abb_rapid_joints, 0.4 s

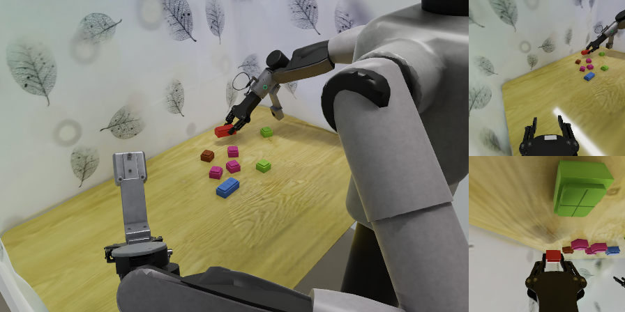R joints 70 31 -95 -46 -128 -7 -49, 587 -115 53, 24 66 -71, -94 34 0, 32. L joints 46 20 -55 -120 -13 21 -64, 274 421 145, 75 -30 -58, -43 -90 -9, 52. Camera -182 620 632, 60 -59 -54, -70 -71 0
T_ROB_R: MoveAbsJ [70.2,31.4,-95.2,-45.8,-128.2,-7.1,-48.8], vmax, fine, tool0;
T_ROB_R: g_MoveTo 31.5;
T_ROB_L: MoveAbsJ [46.4,19.7,-54.7,-119.7,-13.1,20.8,-64.0], vmax, fine, tool0;
T_ROB_L: g_MoveTo 52.4;

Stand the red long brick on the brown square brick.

T_ROB_R: g_MoveTo 26.0;
T_ROB_L: MoveAbsJ [47.7,22.5,-50.5,-120.6,-11.1,15.9,-60.1], vmax, fine, tool0;
T_ROB_L: g_MoveTo 51.1;
